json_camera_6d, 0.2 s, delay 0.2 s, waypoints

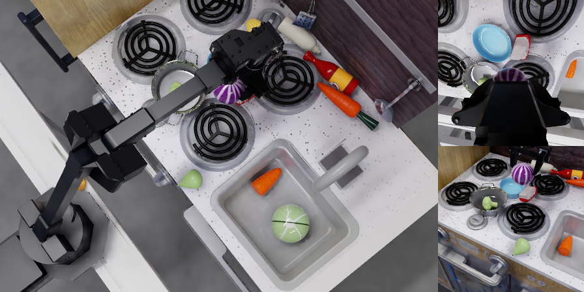R 25 -107 946, -25 26 93, 69 72 -1, 52. Camera 1027, 0 -18 -98
{"arm": {"position": [0.025, -0.107, 0.946], "rotation": [0.677, -0.640, 0.364, 0.691, 0.722, -0.015], "gripper": 0.052}}

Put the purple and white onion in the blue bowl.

{"arm": {"position": [0.011, -0.156, 0.988], "rotation": [0.832, -0.531, 0.162, 0.551, 0.825, -0.122], "gripper": 0.047}}
